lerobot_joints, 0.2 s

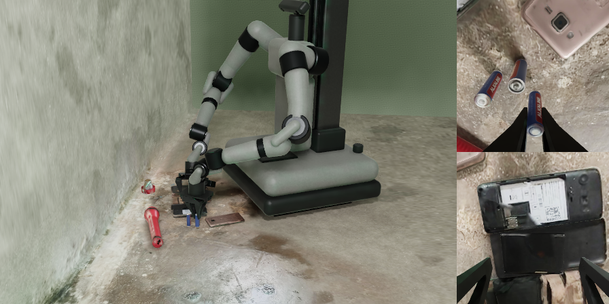R joints -32 26 -70 -81 18 40 -19, 393 -21 48, 12 32 -94, 95 -32 1, 80. L joints -14 34 -34 -90 -62 -18 -73, 425 166 59, 0 0 -100, -71 70 0, 13. Camera 839 1715 882, -30 -89 -34, -95 32 0
{"right_j1.pos": -32.0, "right_j2.pos": 25.7, "right_j3.pos": -69.8, "right_j4.pos": -81.1, "right_j5.pos": 18.0, "right_j6.pos": 39.5, "right_j7.pos": -18.5, "right_grip.pos": 89, "left_j1.pos": -13.5, "left_j2.pos": 34.1, "left_j3.pos": -34.1, "left_j4.pos": -90.3, "left_j5.pos": -62.2, "left_j6.pos": -17.5, "left_j7.pos": -73.0, "left_grip.pos": 14}

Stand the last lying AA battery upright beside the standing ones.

{"right_j1.pos": -32.0, "right_j2.pos": 25.6, "right_j3.pos": -69.8, "right_j4.pos": -81.3, "right_j5.pos": 18.2, "right_j6.pos": 39.7, "right_j7.pos": -19.0, "right_grip.pos": 91, "left_j1.pos": -13.4, "left_j2.pos": 33.9, "left_j3.pos": -33.9, "left_j4.pos": -90.1, "left_j5.pos": -62.3, "left_j6.pos": -17.8, "left_j7.pos": -72.6, "left_grip.pos": 0}
